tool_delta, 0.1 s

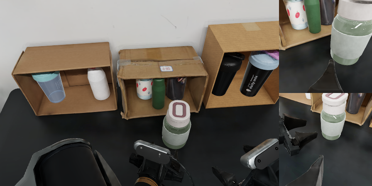R 212 490 231, -41 56 72, 86 -2 51, 98. L 53 560 297, 36 38 85, 92 -1 -39, 63. Camera 635, -2 73 68, 100 3 0

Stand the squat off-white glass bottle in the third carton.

R500499491499500502500 L499505507500501501501
